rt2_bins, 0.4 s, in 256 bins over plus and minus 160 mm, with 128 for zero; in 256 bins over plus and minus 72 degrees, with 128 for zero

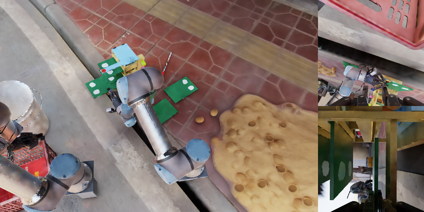R 626 137 223, 90 44 -1, 0 -1 -100, 7. L 247 501 356, 42 -78 -46, 76 58 -29, 26. Camera -335 -2 1546, 51 -13 -85, -14 -99 6

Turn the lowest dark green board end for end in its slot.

0 127 129 128 128 128 128 254 171 82 150 105 115 132 181
